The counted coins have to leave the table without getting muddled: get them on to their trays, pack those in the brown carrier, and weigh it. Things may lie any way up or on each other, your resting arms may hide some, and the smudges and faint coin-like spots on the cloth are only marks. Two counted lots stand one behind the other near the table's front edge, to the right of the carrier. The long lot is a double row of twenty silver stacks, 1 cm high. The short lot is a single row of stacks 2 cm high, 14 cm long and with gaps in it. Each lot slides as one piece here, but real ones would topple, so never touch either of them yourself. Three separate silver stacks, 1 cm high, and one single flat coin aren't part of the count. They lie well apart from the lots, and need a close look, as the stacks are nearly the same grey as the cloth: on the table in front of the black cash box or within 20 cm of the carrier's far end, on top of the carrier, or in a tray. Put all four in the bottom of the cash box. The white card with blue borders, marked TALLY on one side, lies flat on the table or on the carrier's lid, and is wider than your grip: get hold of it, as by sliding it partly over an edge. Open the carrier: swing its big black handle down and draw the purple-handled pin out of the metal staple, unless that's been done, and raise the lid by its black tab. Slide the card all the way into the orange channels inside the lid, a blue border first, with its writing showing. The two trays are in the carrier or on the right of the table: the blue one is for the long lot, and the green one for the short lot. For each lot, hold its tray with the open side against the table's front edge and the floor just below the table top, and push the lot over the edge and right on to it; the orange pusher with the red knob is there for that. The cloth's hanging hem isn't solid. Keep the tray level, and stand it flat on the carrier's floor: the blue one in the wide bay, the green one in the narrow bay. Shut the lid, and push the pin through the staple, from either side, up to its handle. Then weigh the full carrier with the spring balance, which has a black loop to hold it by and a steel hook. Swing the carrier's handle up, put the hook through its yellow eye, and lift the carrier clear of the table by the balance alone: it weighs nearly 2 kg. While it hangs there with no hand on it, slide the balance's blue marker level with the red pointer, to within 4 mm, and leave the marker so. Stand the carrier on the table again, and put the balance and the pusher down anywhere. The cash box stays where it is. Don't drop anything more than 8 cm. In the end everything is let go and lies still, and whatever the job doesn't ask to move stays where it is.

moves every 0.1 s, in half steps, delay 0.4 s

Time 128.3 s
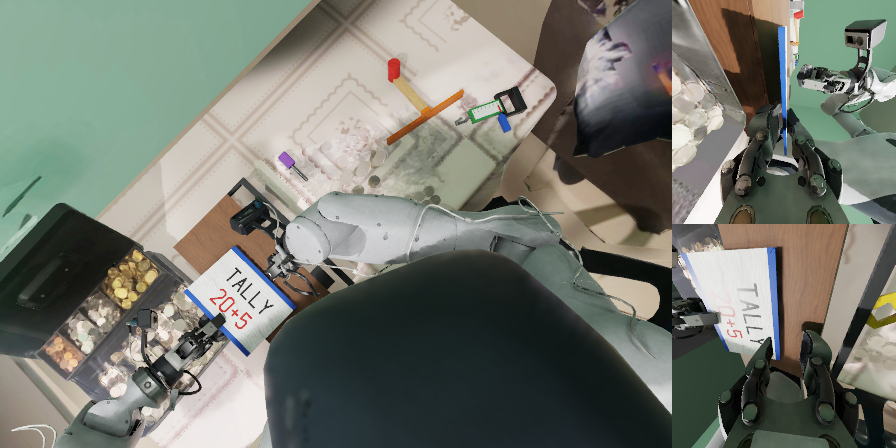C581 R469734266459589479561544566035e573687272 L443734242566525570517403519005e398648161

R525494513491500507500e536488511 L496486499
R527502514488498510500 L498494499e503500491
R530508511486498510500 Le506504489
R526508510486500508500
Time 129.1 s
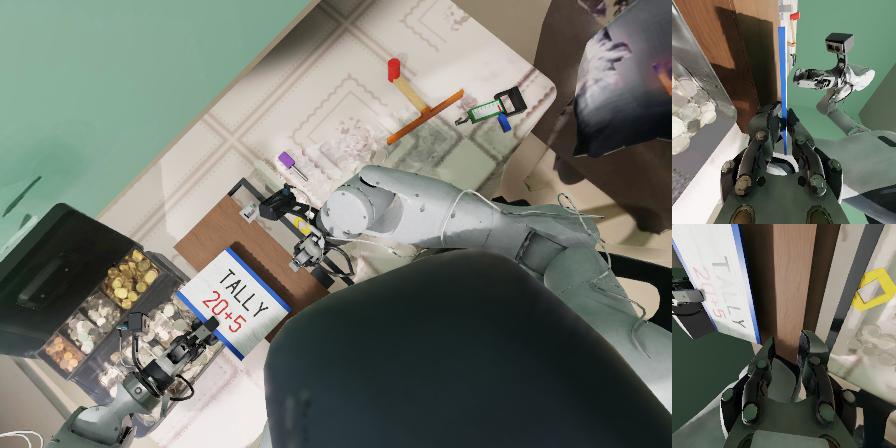C581 R480733268452580464554559560031e586686272 L441728241566526571518403519005e397642161

R525508507486500508500e525492503
R521506508489500507500e521490506
R520506509493498506500 Le506506489
R516504508493500506500 Le507508488
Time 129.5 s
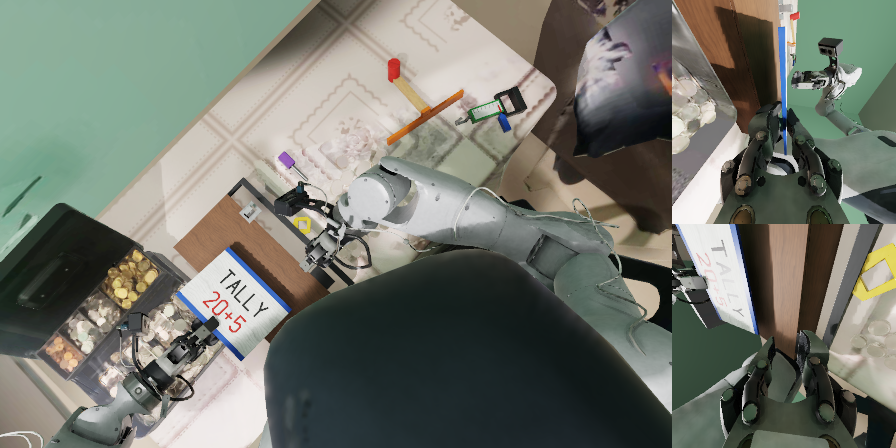C581 R484735268447572455548569554031e591687269 L441728241566526571518403519005e397642161

R514504507492500504500
R512502507492500504500
R508500507494500504500
R508500507496500505500
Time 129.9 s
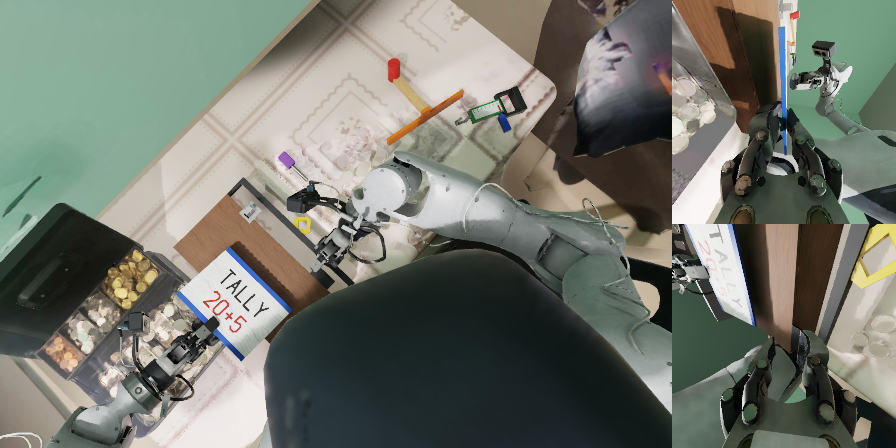C581 R488736267444565448543576549031e595686269 L441728241566525570518403518005e397642160

R508500507496500505500e509490510
R510500508495500502500e510488512
R511502510497500501500 Le509508488
R507500509497500503500 Le509508486
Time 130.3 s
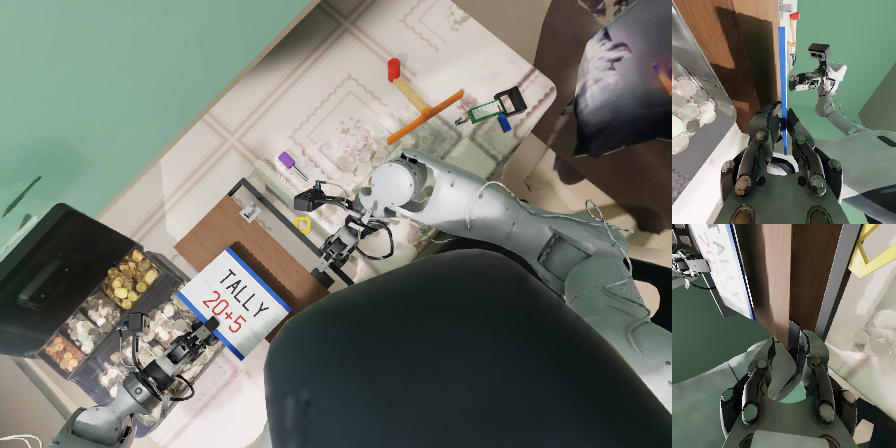C581 R491737267443560444540580545031e596686268 L441728241566525571517403518005e398643159

R507500505496500505500
R509500505496500505500
R508500507494500504500
R508500507e507490511
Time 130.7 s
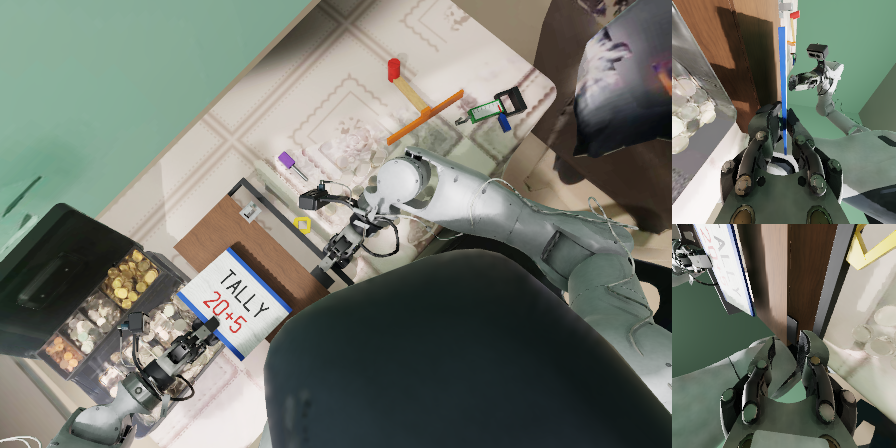C581 R493737267443557441538582542031e597685269 L441728241566526570518403519005e398643158

R506500507497502503500e506488513
R510500508497500503500 Le509508488
R505500510 Le509510486
R501498509
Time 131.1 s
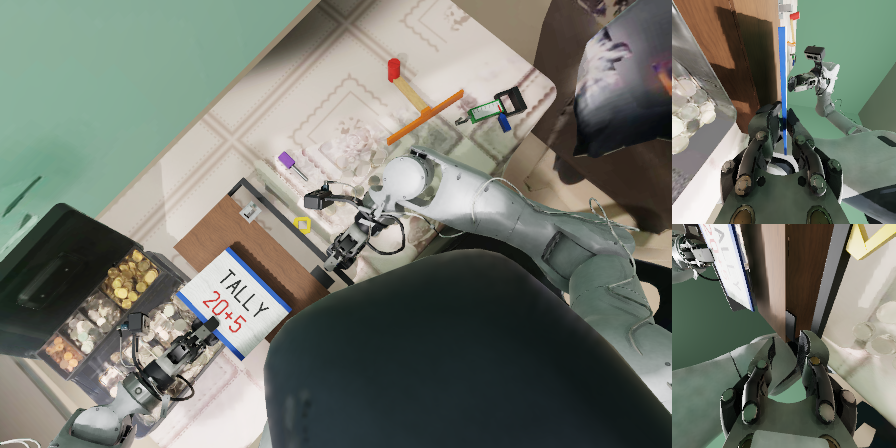C581 R495738267442553438536585539031e598685269 L441728241566525571517403518005e399644157

R497496508
R497496508
R497496508
R498496506
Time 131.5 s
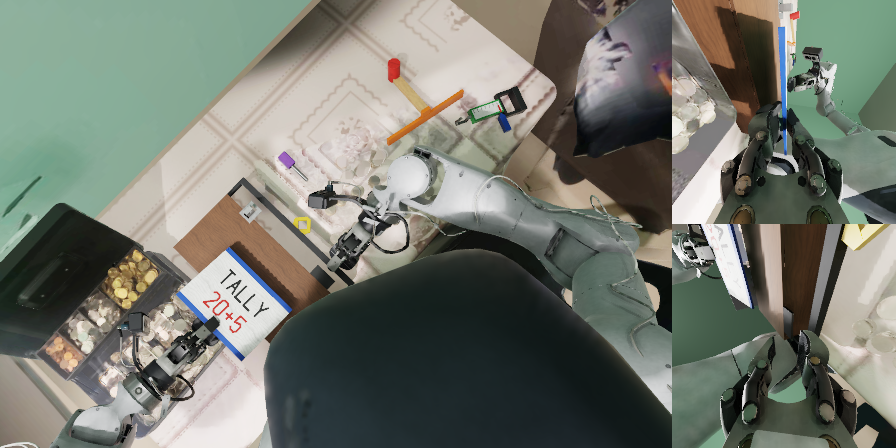C581 R496739267441550437535586536031e599684270 L441728241566525571517403519005e400645156

R498494506
R498496506
R498496506
R498496506
R496496505
R496496505
R499496504
R499498504
R499498504
R499498504
R499498504
R497498503 L492496493
R497498503 L484490486497500501496
R497498503 L477488481
R497498503 L478488484497500503496
R497496503 L479490482
R497496503e500490513 L479488482497500503496e490466509
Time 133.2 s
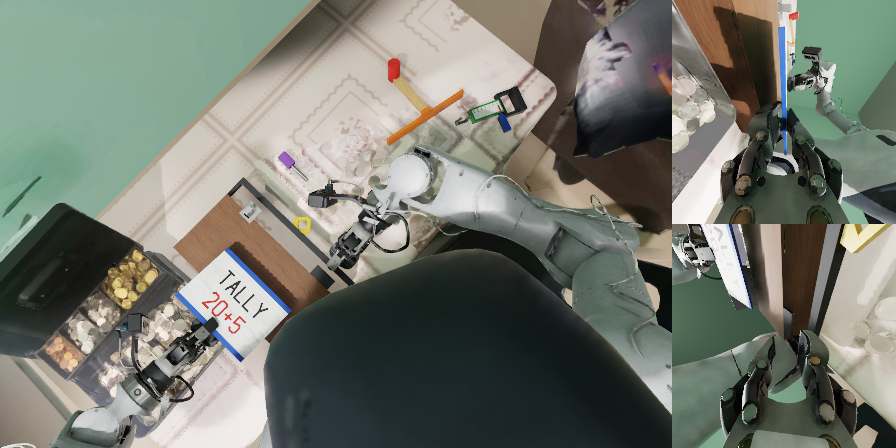C581 R496738267441550437535586537031e599684270 L441728240566525571517403519005e399643156

R497498503e502488513 L479490482e489466513
R501500504 L482490485497500503496
L483492483
L483490481497502503496e485468535
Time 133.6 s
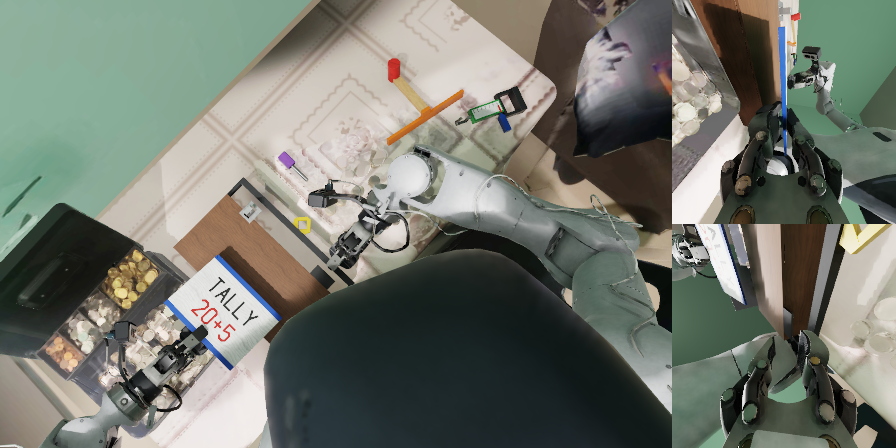C581 R496738267441550437534587536031e599683270 L436725236566528570519404520005e396636159

L480490480
L476486483499500504496
L476482485503498503496e549520388
L473480481503498503496e563534363
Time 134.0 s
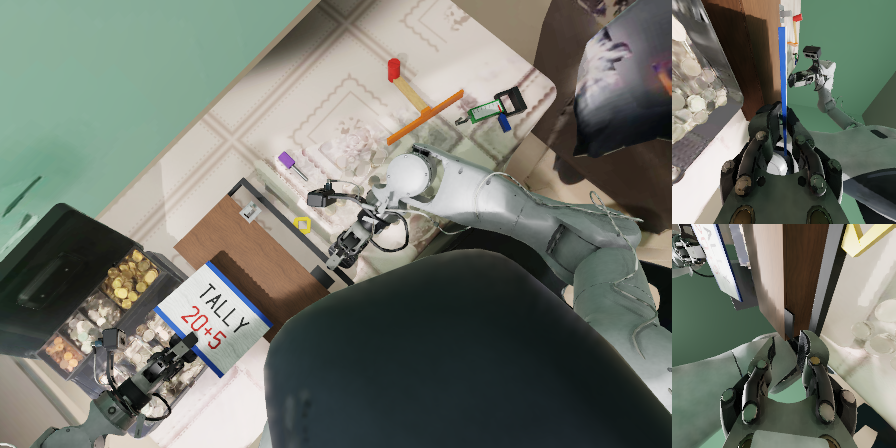C581 R496738268441550437534586537031e599682272 L433723233565530570520405522005e394630164

L467478479e575542347
Re500490511 L467478479e583550339
Re502490511 L465476479503496503496e592558329
L464476476e601566322
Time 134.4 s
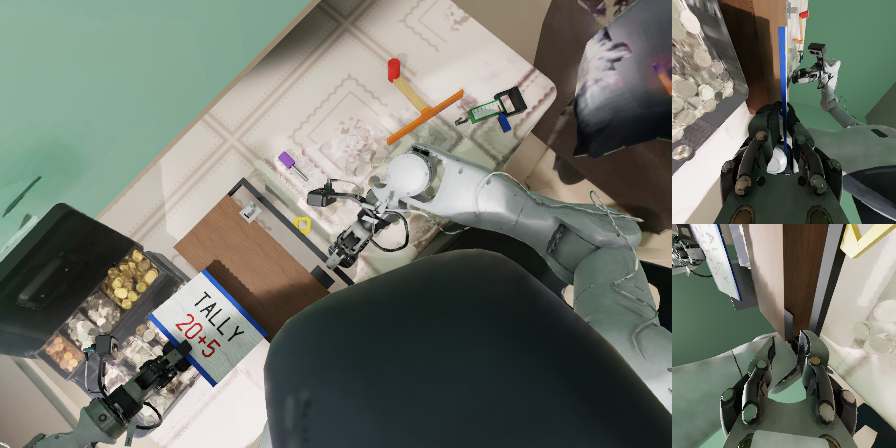C581 R496738268441550437534586537031e599682272 L430722230565534567523406526005e392625167

L464478476501494503496e609574318
L466478477e614582322
L471476481503494499496e615592331
L483476489504494495496e611600355
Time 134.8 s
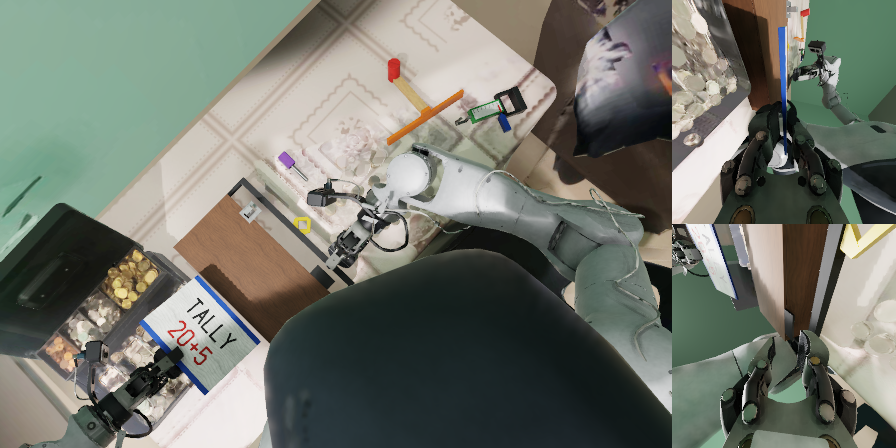C581 R496738268441550437535586537031e599681273 L427720227566536566525407526005e394622162

L495478496508494490496e596598390
L500480506510494491496e570582430
L485482505507496498496
L477486494501498503496
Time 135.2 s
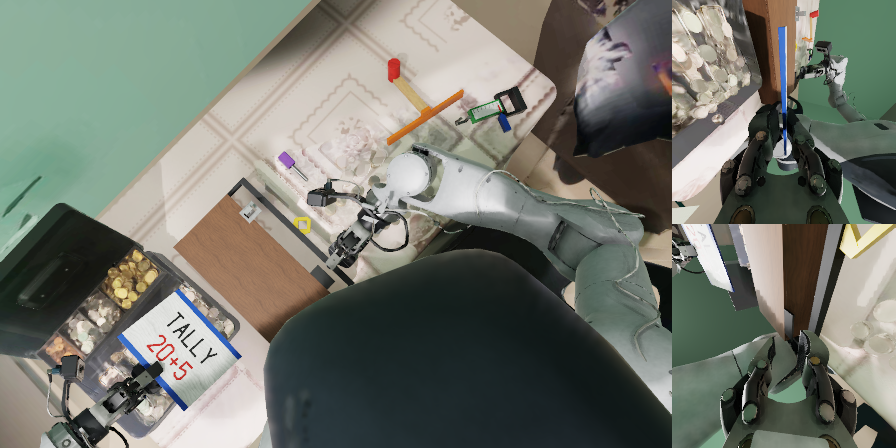C581 R496738268441550437534586537031e599681273 L419718220563543564531410530005e402623148

L476488485499498504496e527516480
L477488481e532520478
L473484486501496504496
L473486486
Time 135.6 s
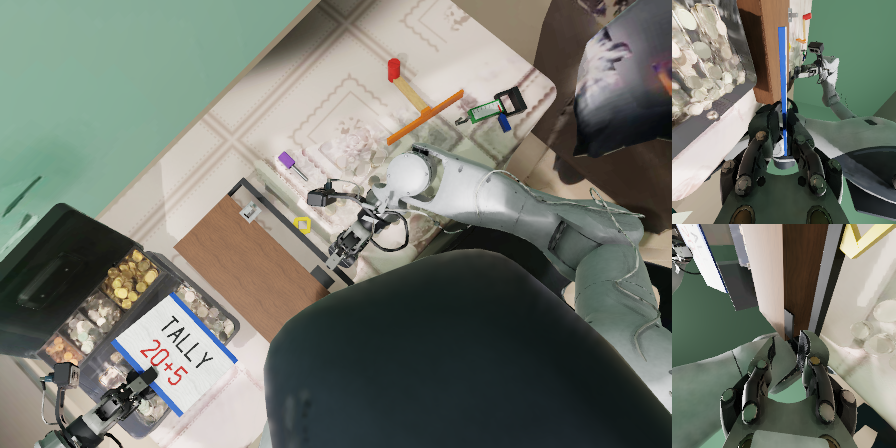C581 R496738268441550437534586537031e599681273 L418714219564539567527408528005e414634135

Re501492509 L476488483497498503496
Re501492509 L482490485
L482490485e511504493
L479490482497498501496e511506493
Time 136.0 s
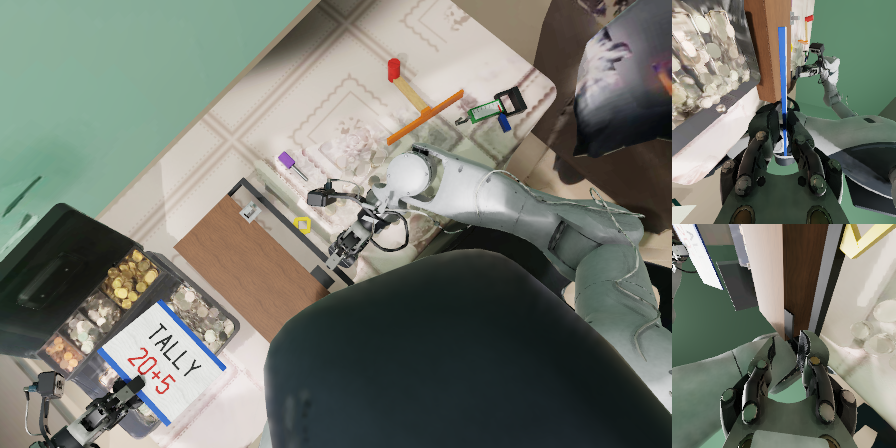C581 R496738268441550437534586537031e599681273 L414712215562541566529409530005e418636132

L474486484
L476486485499498504496
L477488481
L477488481497498503496
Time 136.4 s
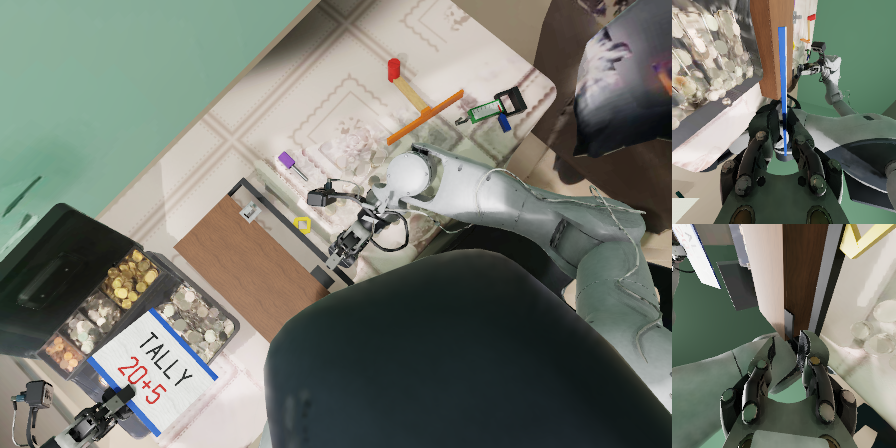C581 R496738268441550437534586537031e599680274 L410710212562543565530410532005e419635131

L476490483
L482490485
L484492486499500502496
L483492487
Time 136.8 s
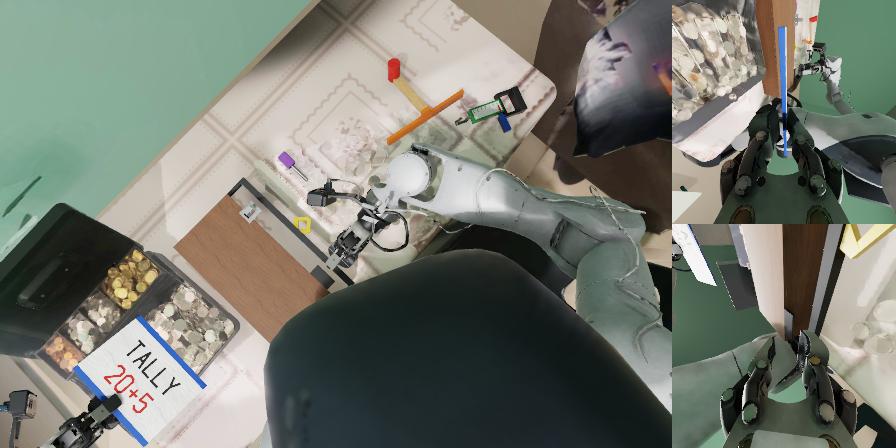C581 R496738268441550437534586537031e599680274 L406707209561546565532411533005e420634130

L483492487499498502496
L485492488
L487492489499498502496
L488494491
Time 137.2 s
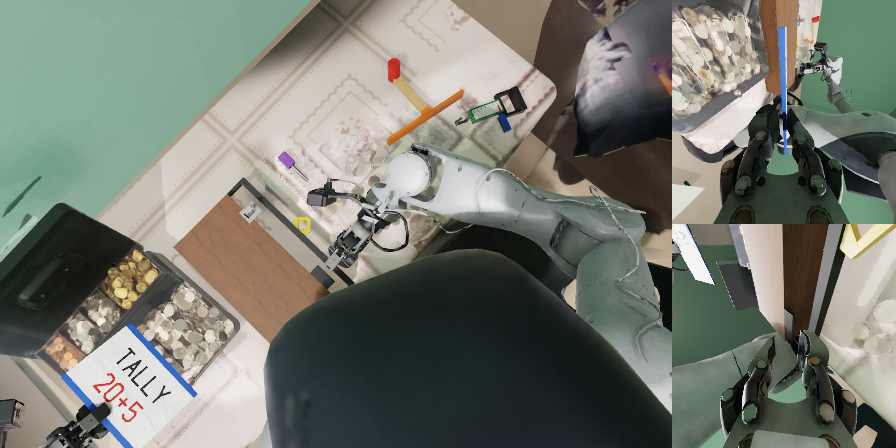C581 R496738268441550437534586537031e599680274 L403705205561547564533412534005e420633130

L490494492
L490494492497498501496
L490496492
L492496493
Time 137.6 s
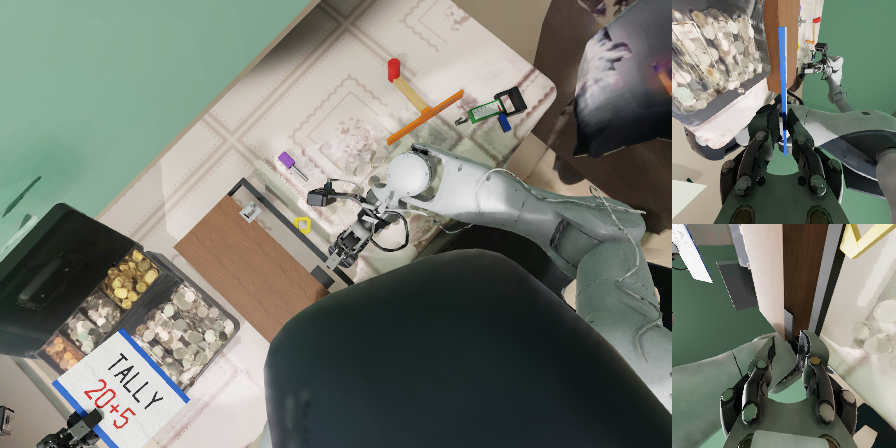C581 R496738268441550437534586537031e599680274 L400704203560548564534412535005e420632130

L492496493
L492496493
L492496493
L491496495499500502496
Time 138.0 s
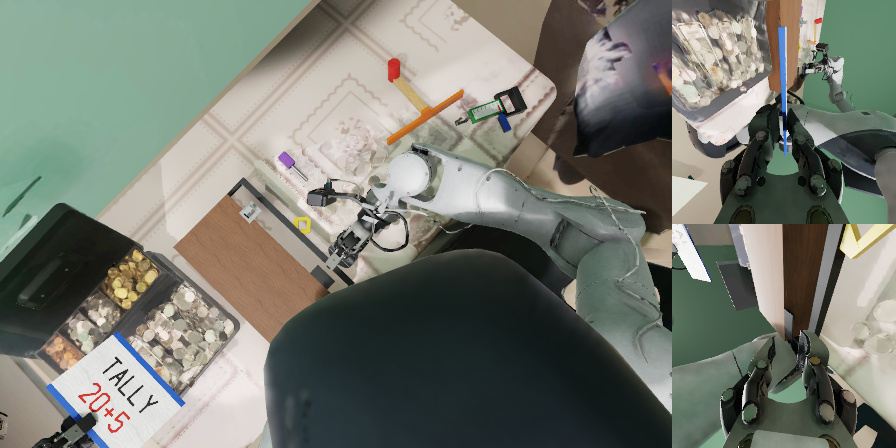C581 R496738268441550437534586537031e599680274 L398703202559549564534413536005e420632130

L491494495
L491496495
L492496493
L491496495
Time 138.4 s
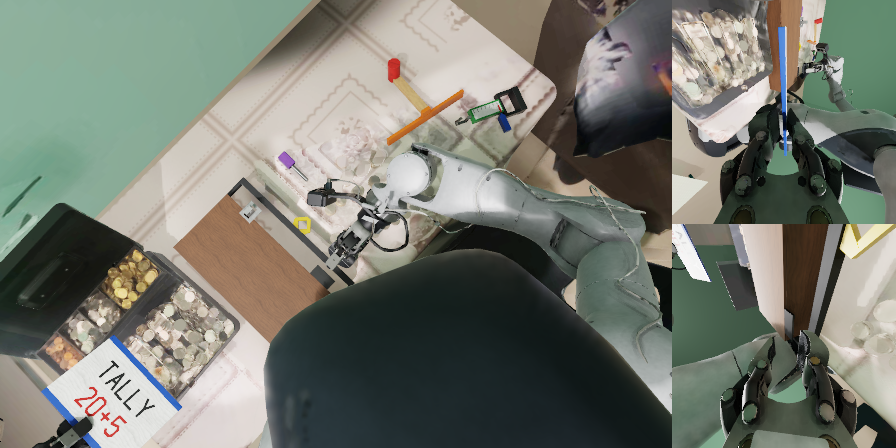C581 R496738268441550437534586537031e599680274 L397702201559550564534413536005e420632130

L492496497
hold
hold
hold
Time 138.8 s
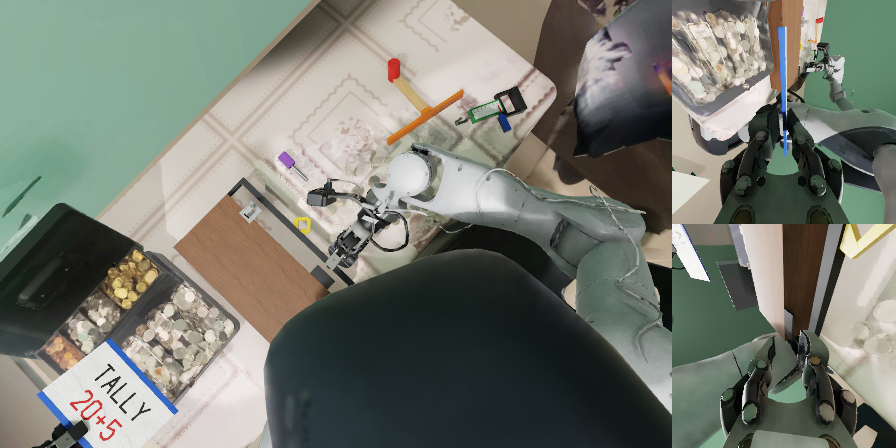C581 R496738268441550437534586537031e599680274 L396702199559550563535414536005e420631130

hold
R485514484
R469526467
R465530455
R468526459
R481494476
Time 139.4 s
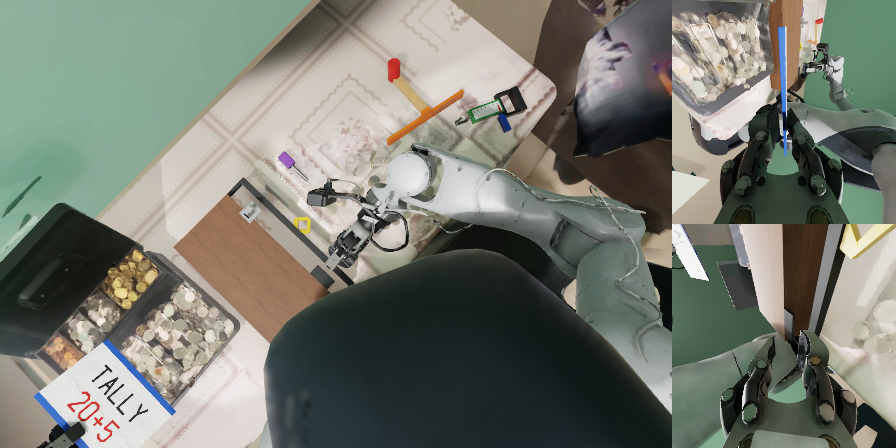C581 R495738268440551438535586537031e599680274 L395701199559550563535414536005e419631130

R491464488497498501500
R492426493
R487406489499496502500
R478396479499494502500
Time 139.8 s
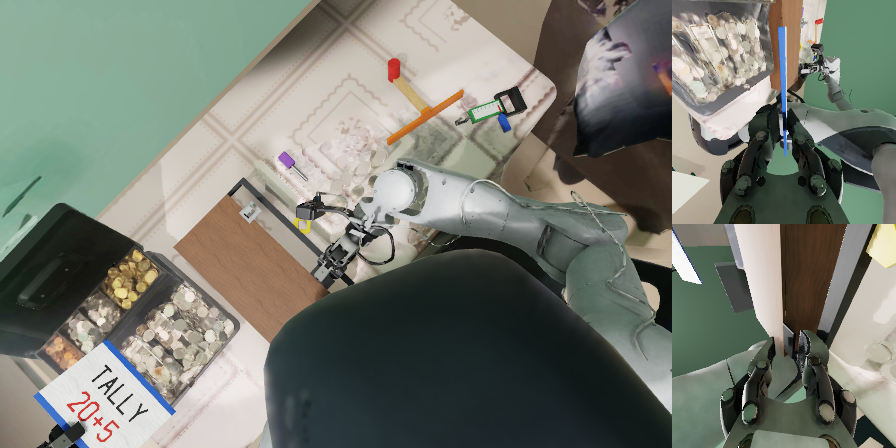C581 R490743262440551438535586537031e595683273 L395701199559550563535413536005e419631130

R474400473e492498505
R464404464499496502500e482506502
R457408454497494503500
R448418445497494503500
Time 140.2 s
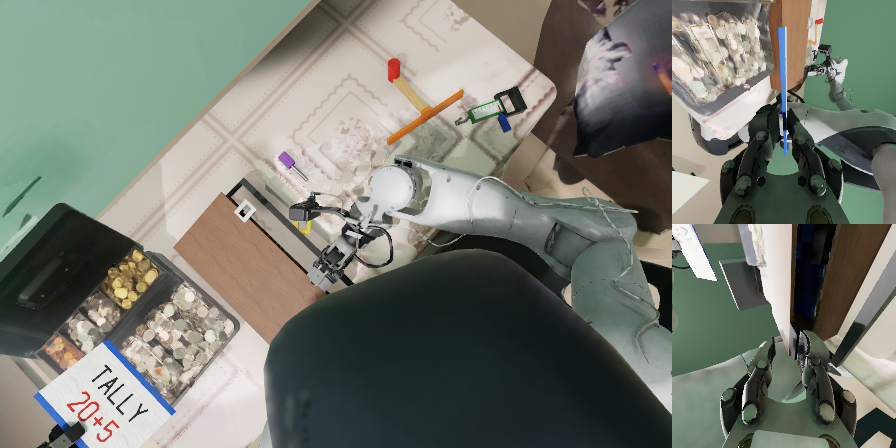C581 R488730259442550436535587536031e597681274 L395701199559550563535413536005e419631130

R444424439499494504500
R444440439499494504500
R449454441
R457466450
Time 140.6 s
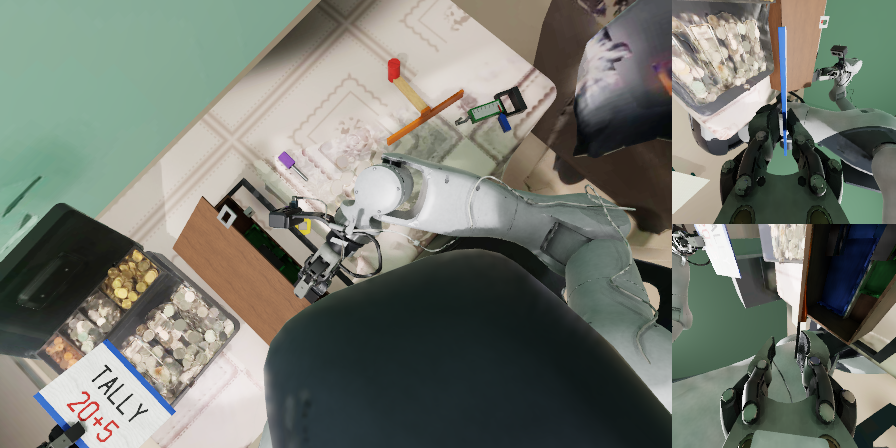C581 R481712252443550434535587536031e593681276 L395701199559550563535413536005e419631130

R455474447497496501500
R450478443
R453482447e443518481
R454490445499496502500e442518477
